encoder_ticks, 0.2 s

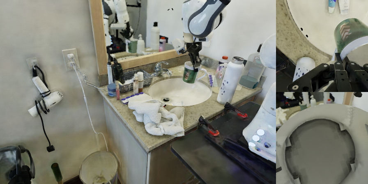R joints -40 -5 37 -149 -20 139 132, 412 -73 156, -8 -27 -96, 86 -51 7, 7. Camera -100 629 505, 72 -46 -52, -54 -84 1
1594,1990,2464,355,1822,3631,3549,7

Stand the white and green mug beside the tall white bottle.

1636,1892,2476,301,1904,3582,3587,0
